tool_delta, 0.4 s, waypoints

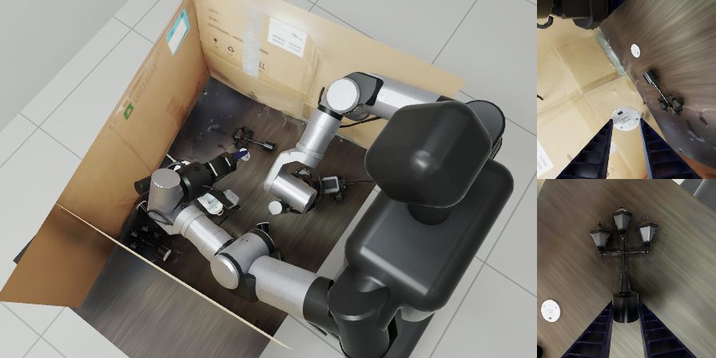R 127 1323 367, 33 91 25, 16 21 -96, 32. L -73 1181 434, 65 55 52, -59 80 -9, 36. Camera 1344, 0 96 30, 100 0 0

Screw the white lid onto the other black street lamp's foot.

R501499495500500500468 L498494498501500496489
